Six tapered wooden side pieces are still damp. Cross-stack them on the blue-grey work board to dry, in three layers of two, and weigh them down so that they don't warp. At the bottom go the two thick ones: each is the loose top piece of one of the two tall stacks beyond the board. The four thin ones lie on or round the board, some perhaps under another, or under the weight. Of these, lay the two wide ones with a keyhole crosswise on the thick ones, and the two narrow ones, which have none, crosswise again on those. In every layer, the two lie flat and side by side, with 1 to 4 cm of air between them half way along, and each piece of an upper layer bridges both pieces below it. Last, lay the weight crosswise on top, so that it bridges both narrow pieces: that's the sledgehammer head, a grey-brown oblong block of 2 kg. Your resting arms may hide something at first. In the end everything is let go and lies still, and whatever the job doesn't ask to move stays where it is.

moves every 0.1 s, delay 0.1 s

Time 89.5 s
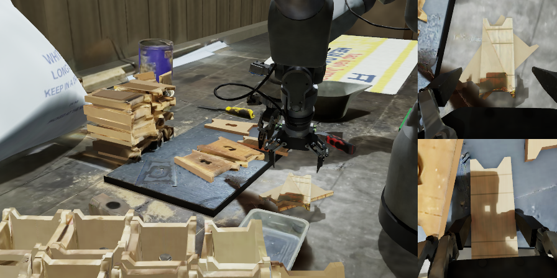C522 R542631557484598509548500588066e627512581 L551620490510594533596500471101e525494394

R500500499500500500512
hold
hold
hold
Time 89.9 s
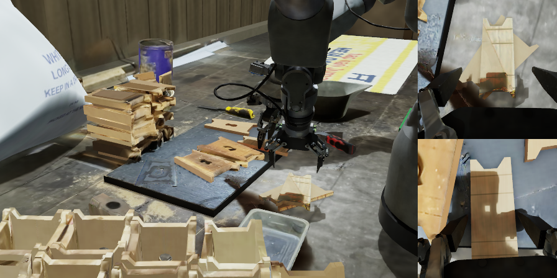C522 R542631557484598509548500588079e627512581 L551620490510594533596500471101e525494394

hold
R500497500
R500493500
R500488501
R499484502e497488511
R493481512502499503500e498483516
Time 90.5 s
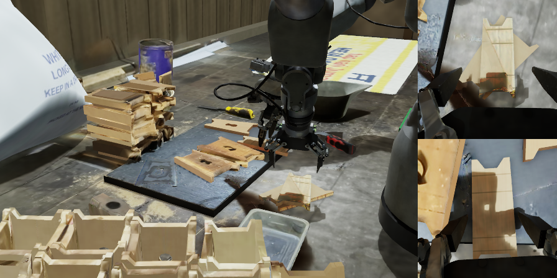C522 R542628557485598508548500588079e627511583 L551620490510594533596500471101e525494394

R487478523504498507500
R479483540506498511500
R473488551507497513500
R472493558508497513500
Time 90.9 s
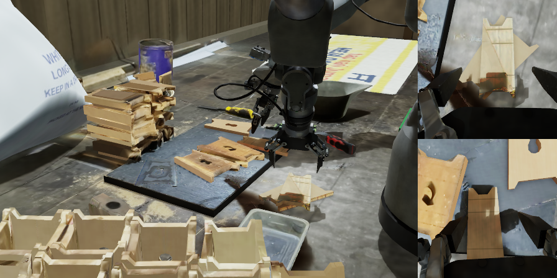C522 R535621568473595513545501589079e629505588 L551620490510594533596500471101e525494394

R473496562508498514500
R477498553506499512500
R483500546506499509500
R487499533504499506500
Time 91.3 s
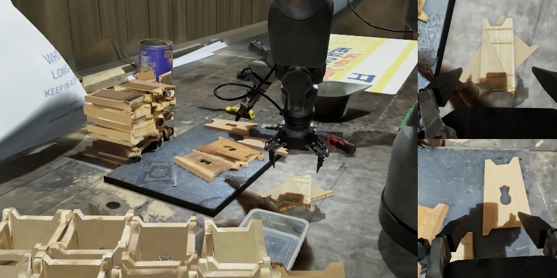C522 R523620589455587520542501591079e631502591 L551620490510594533596500471101e525494394

R491500524503500504500
R495499514502500503500
R499500506
hold
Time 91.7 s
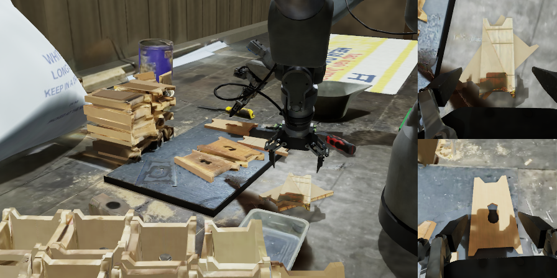C522 R520619596450583523542500591079e630502591 L551620490510594533596500471101e525494394

hold
hold
hold
hold
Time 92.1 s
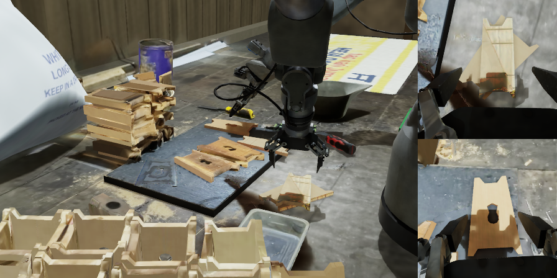C522 R520619597450583523542500591079e630502591 L551620490510594533596500471101e525494394

hold
hold
R496511502500500499523
R492519504500500499523
R492520504500500500517
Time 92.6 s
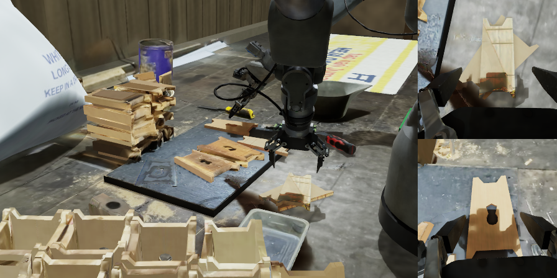C522 R519622597450584523541500591090e629503590 L551620490510594533596500471101e525494394

R495516505500500500505
R497514505
R496511503
R497509502
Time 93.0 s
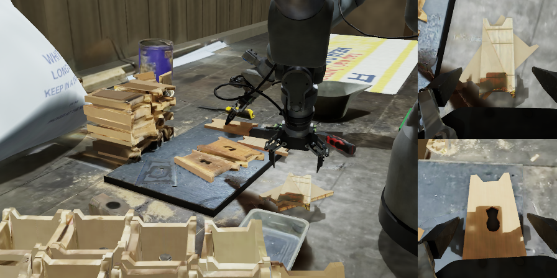C522 R516628599450584523541500591101e624506586 L551620490510594533596500471101e525494394

R498508502
R497508501
R497507500
R497507500
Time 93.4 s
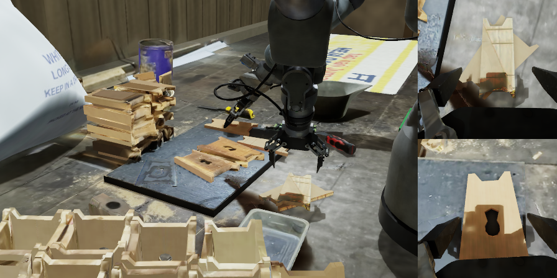C522 R515631599450584523541500591101e622507585 L551620490510594533596500471101e525494394

R498505501
R499503500
hold
hold
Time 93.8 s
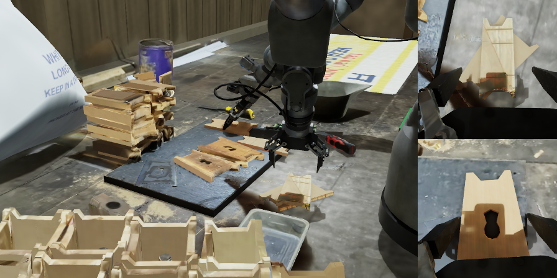C522 R515632600450584523541500591101e620508583 L551620490510594533596500471101e525494394

R499500498
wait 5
R500500500500500500495
R500500500500500500495
R500500500500500500492
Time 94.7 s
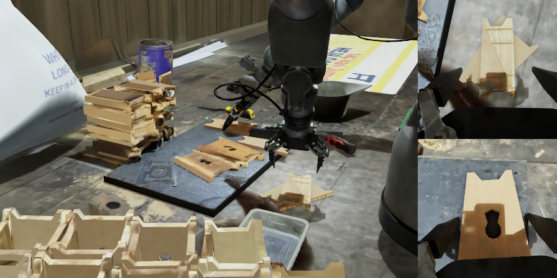C522 R515632600450584523541500591098e620508583 L551620490510594533596500471101e525494394

R500500500500500500492
R500500500500500500492
R500500500500500500492
R500500500500500500492
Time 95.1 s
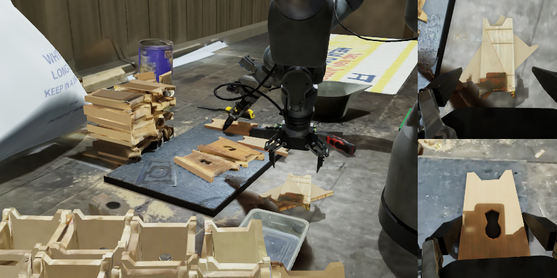C522 R515632600450584523541500591089e620508583 L551620490510594533596500471101e525494394

R500500500500500500492
R500500500500500500492
R500500500500500500495
R500500500500500500495
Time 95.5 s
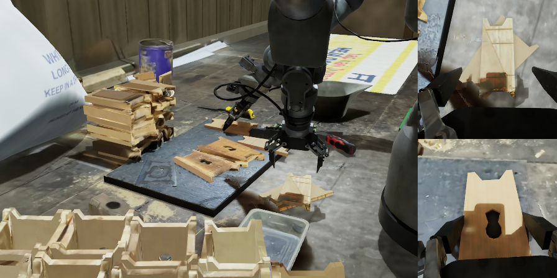C522 R515632600450584523541500591085e620508584 L551620490510594533596500471101e525494394

R500493500500500500506
R500487500
R499478500
R497471500
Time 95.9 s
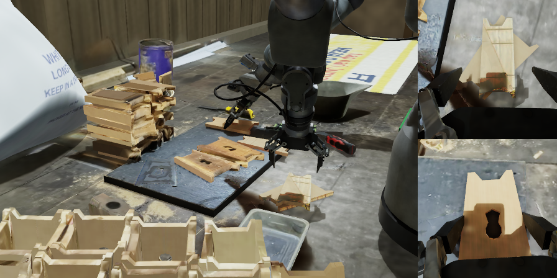C522 R516630599451584523541499591085e622507585 L551620490510594533596500471101e525494394

R496480499
R496491498
hold
hold
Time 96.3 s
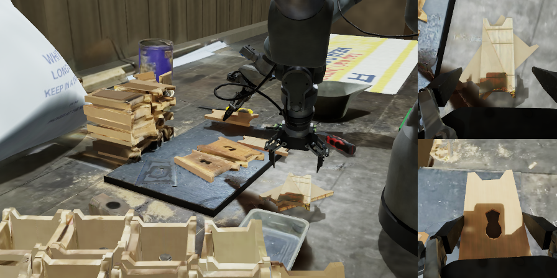C522 R515624599450584523541500591085e624504588 L551620490510594533596500471101e525494394

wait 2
R499490498500497500500
R498479495500494500500
R494463490501490500500
R491453484500486501500
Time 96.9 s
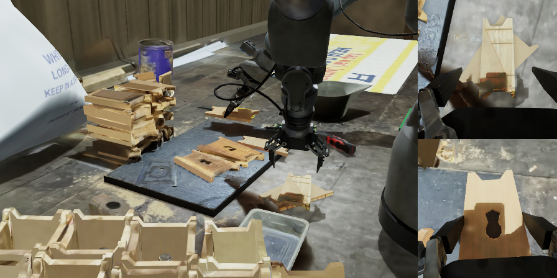C522 R515619598450584520536499593085e626500591 L551620490510594533596500471101e525494394

R489442479500483501500
R490437479500481501500
R487436473500480501500
R486438471500481501500
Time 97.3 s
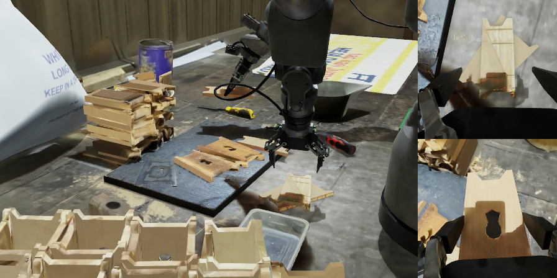C522 R512597591446584508513499599085e630489599 L551620490510594533596500471101e525494394

R483448460500481501500
R481456453500481501500
R479478443499481500500
R476494439500481501500
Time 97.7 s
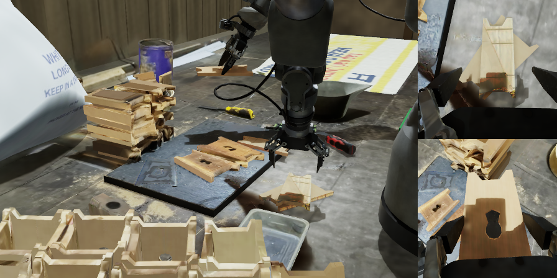C522 R506578575446584493487500599085e626480602 L551620490510594533596500471101e525494394

R480520444500481500500e457496488
R483536453500482500500e455500483
R487551469502482499500
R490558476501482499500
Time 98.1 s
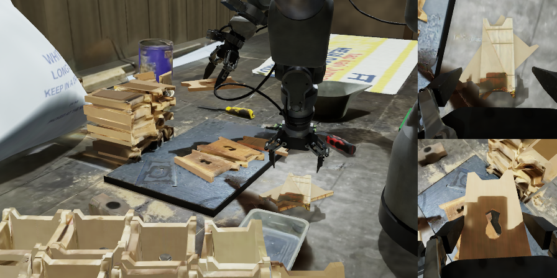C522 R498586552449583477459500591085e611480596 L551620490510594533596500471101e525494394

R493564483501483499500
R494566489502484499500
R495559493502486499500
R496551497501488499500
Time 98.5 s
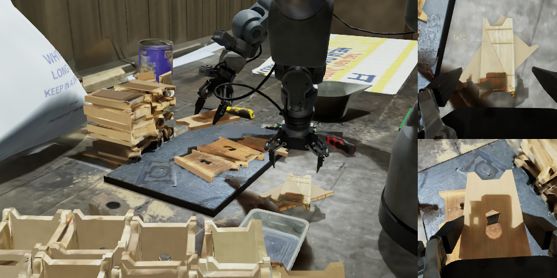C522 R494609541457583464437501578085e596489583 L551620490510594533596500471101e525494394

R497540503501492500500e485529461
R498534507502496500500e490527465
R498524507
R498517505
